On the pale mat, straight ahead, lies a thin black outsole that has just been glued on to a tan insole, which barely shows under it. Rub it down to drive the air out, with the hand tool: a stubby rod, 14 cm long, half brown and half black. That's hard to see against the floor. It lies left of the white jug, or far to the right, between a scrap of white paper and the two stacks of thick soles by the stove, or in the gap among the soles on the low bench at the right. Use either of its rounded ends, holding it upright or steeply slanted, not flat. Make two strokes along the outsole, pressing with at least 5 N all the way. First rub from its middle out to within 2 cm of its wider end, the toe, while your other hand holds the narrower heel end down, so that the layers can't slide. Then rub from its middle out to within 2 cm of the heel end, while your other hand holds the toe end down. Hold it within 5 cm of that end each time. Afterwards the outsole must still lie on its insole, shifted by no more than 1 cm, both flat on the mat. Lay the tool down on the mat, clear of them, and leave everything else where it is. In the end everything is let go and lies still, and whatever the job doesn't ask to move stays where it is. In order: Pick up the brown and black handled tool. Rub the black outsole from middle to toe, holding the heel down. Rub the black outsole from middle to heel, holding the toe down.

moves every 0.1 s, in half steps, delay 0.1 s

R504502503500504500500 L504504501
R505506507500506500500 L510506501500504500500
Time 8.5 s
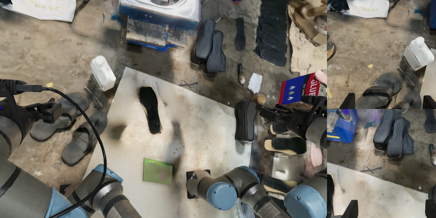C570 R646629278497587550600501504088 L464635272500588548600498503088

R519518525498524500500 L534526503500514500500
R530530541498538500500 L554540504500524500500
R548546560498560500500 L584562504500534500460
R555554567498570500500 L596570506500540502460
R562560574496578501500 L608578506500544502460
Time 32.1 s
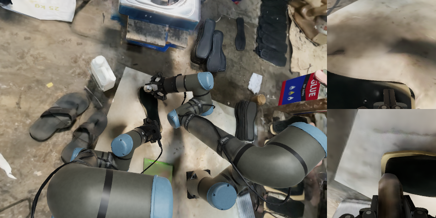C570 R557724308438578502526522406037 L574732260567570525534501406000

R501504506 L497506495
R501504506 L497506495
R499504506 L497506495
R499504504 L497506495
R502504502 L497506495
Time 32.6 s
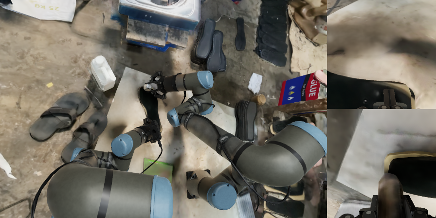C570 R557724309438579502526522406037 L574732260567570525534501406000

R502504502 L497506495
R502504500 L497506495
R502504500 L497506495
L497506495
L497506495
L497506495
L497506495
L497506495
L497506495
L497506495
L497506495
L497506495
R502496500 L497504495
R502490500 L497504495
R502470498 L493488495
R503450496 L488474496
R515450482496502501490 L456460512
R527466468490502501490 L429458530
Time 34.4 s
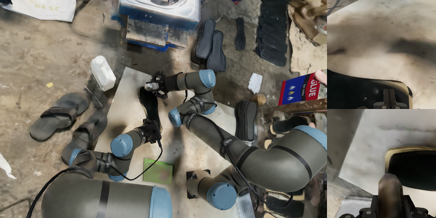C570 R558718308439579501526521406037 L572729259566571524534500406000

R536484445482500499490 L411470566
R536490435478500499490 L420486587
R529494425478500499490 L441496613
R521494424478500501490 L456498617
R509494423480498501490 L470500623
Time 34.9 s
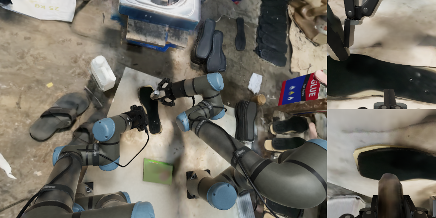C570 R565716294439579489525506403037 L556725279566571524535500406000

R501496421477498503490 L470500623
R495496441484500502490 L495502615
R492496458490500501490 L519506604
R495496481 L534508568
R497496492 L531506539
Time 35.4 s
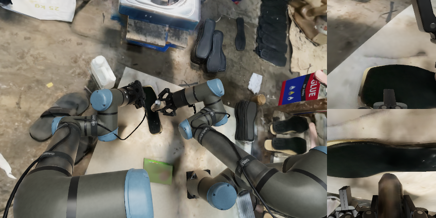C570 R565716281439577480526495403037 L556726304566571524535500406000

L517502511
L507500505
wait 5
R498504500 L504502501
R498506500498500502490 L506506503
R498520500497500504490 L515516506
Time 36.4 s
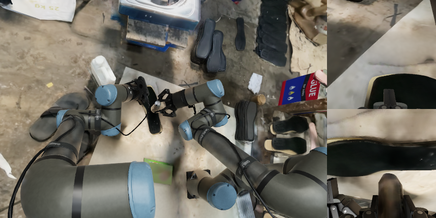C570 R564716281439576480526495403037 L558726305566571525535500406000

R498534498497500506490 L521526509
R498538500499500506490 L521528507
R500534498 L516524504
R502524498 L506518499
R505520497 L503514496
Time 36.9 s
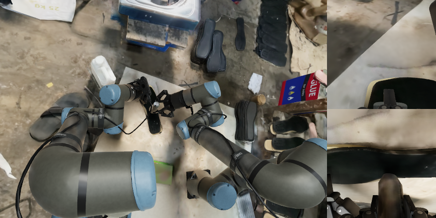C570 R564722281436574479526495404037 L562731306566571525535500406000

R507514497 L499512494
R507512497 L499512494
R505510497 L499510496
R505508497 L499508496
R504508499 L499508496
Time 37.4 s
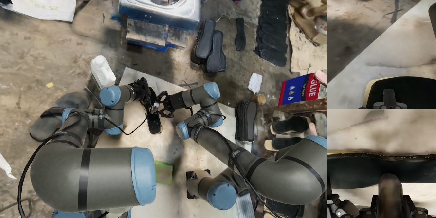C570 R565724281436574479526496404037 L562732306566570525534501406000

R504506499 L499508496
R502506498 L499508496
R502506498 L499508496
R502506498 L499508496
R502506498 L499508496
R502506498 L499508496
R502506498 L499506496
R502506498 L499506496
R502506498 L499506496
R502506498 L499508496
R502506498 L499508496
R502504498 L499506496
R505504497 L499506496
R505504493 L499506496
R506504487 L499506496
R506504485 L499506496
R507504483 L499506496
R505504482 L499506496
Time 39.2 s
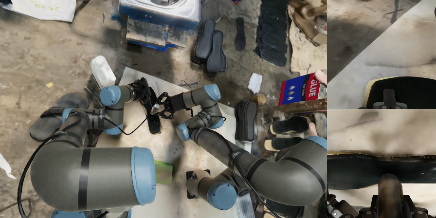C570 R565724279436574479526496404037 L562732306566570525534501406000

R505504481 L499506496
R505504481 L499506496
R507504481 L499506496
R507504483 L499506496
R507504483 L499506496
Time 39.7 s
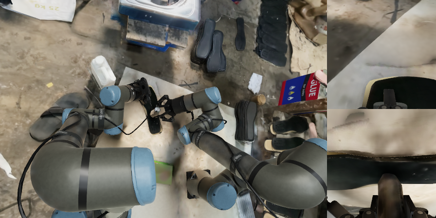C570 R566724275436574479526496404037 L562732306566570525534501406000

R505504481 L499506496
R505504481 L499506496
R505504481 L499506496
R507504483 L499508496
R507504481 L499508496
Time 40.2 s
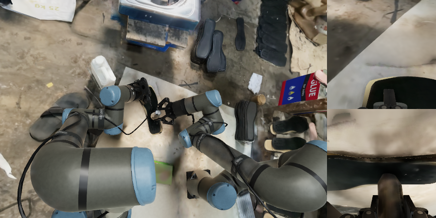C570 R567724272436574479526496404037 L562732306566570525534501406000

R507504483 L499508496
R505504481 L499506496
R505504482 L499508496
R505504482 L499508496
R507504483 L499508496
